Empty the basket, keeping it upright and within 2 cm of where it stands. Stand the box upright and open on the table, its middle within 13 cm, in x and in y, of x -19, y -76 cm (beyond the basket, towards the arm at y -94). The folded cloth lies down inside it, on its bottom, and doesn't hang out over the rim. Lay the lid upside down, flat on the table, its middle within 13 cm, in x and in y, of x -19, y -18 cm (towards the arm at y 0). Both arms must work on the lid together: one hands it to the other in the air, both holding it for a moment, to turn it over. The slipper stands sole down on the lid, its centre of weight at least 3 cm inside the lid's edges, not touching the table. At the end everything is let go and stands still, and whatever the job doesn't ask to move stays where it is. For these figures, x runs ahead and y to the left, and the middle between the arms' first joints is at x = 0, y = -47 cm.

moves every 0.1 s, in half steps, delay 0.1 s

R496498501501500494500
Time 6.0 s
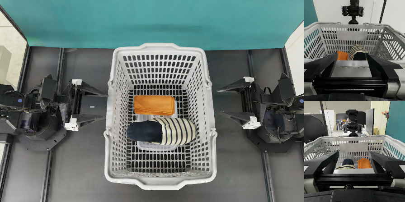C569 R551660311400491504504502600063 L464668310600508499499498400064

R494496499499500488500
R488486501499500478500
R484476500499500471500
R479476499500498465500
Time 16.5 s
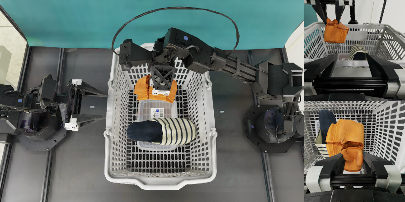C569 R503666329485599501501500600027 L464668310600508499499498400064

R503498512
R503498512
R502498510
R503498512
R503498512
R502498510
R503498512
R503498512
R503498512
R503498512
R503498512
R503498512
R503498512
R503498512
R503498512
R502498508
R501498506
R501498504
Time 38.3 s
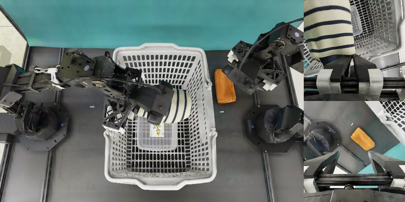C569 R571661329501600501431500572062 L486648299519598495464502407001

L446508550501524506499
L446510550501524506500
L443512551504530507499
L448510548503526505499
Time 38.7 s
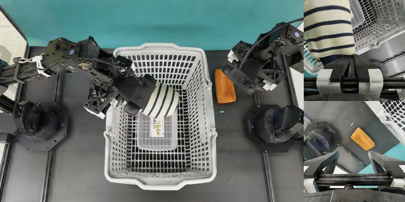C569 R571661329501600501431500572062 L477648308516599494447503415001

L446510550501526506500
L443514551502528508500
L449514545502524508500
L448514548502524508500
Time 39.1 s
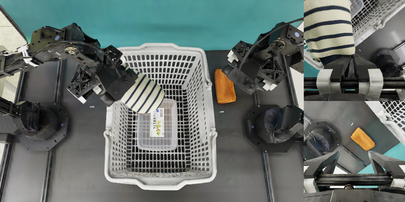C569 R571661329501600501431500572062 L468648316513599494432505427001

L443516551502530508500
L449514545502526508500
L448516548502524508500
L444518551502528510500
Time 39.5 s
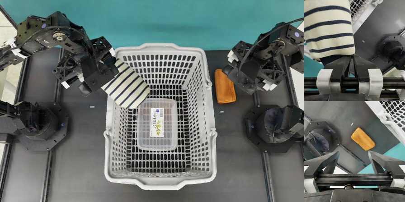C569 R571661329501600501431500572062 L459649325510599496420506440001

L449516545500524510500
R488500493500504502500 L448516548500524508500
R475500483501510504500 L444518549500530510500
R473500484503510503500 L449518545502524508500
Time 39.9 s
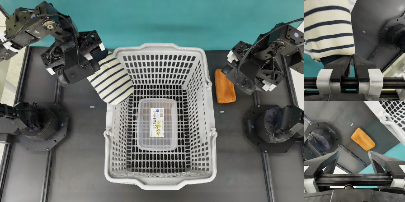C569 R570661328501600501433500575062 L449650334507600497409505459001

R457498476505516505500 L448522548500524508500
R443496469506524509500 L444524551500530510500
R445496468506520509500 L451524545500524508500
R444494466506520509500 L458544537499520506500
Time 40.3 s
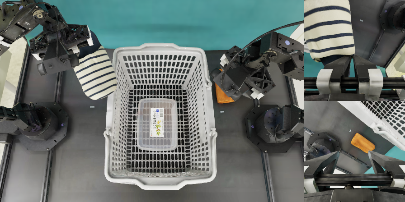C569 R563662323499600504442496581062 L441651342505600500403505474001

R440494467507524511500 L463564534499520506500
R436496464507526511500 L465576535499520504500
R436494464509526510500 L476584527497514503500
R436494466509526510500 L485592516496508501500
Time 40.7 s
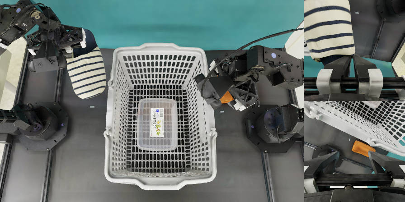C569 R552662317496600508456491589062 L435659348504600502401504488001

R438494464509524510500 L494598508494506501500
R455492476504516509500 L497574505494504501500
R455490478504516509500 L497574503494504501500
R449490476507522511500 L497584503494504501500
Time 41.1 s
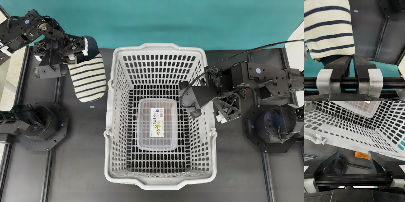C569 R542662311493599513468486594062 L434672350506600503400506492001

R440490467509526512500 L496596501494504499500
R458490473506516509500 L496574501494502501500
R457492476506518509500 L496576499494502501500
R449492477507524511500 L496584499494504499500
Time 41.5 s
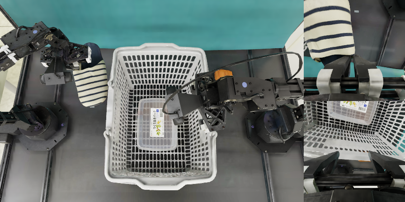C569 R533662305491598518483481597062 L434685350508600503400508496001

R441494469507526511500 L494596501494504499500
R457492476506516509500 L494574499494500501500
R460508481508514506500 L494576499494500501500
R455524484509514504500 L493588498492502502500
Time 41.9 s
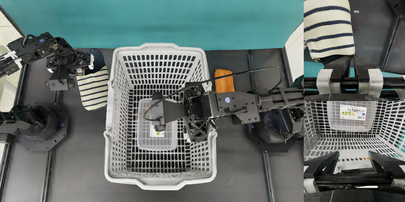C569 R525663300491597522495477597062 L434695351510599503401510498001

R446536480509516504500 L493600498492502500500
R461522485507510504500 L493578496492502502500
R469528491505506503500 L492572494493500504500
R470538497506506501500 L492578494493500504500
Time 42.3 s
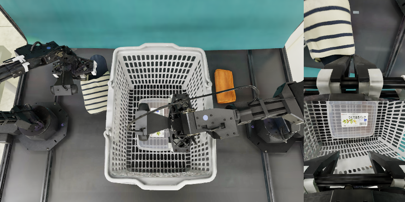C569 R517671297494596527501473596062 L434706352512599503401512501001

R466554496508506498500 L490586494493500504500
R475534498506502499500 L490568492493498504500
R476530496504502501500 L490566492493496504500
R477526497505502503500 L489566490493498504500
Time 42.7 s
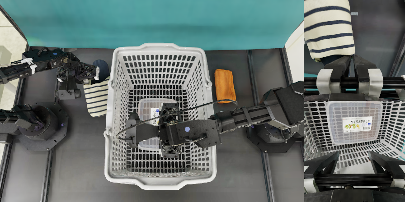C569 R512681295499595530502470595062 L435716352512599503401512502001

R477530499504502501500 L487568491493498504500
R481520498504502501500 L487560491493498504500
R484512502 L487552489493496504500
R486506501 L487544489493496506500
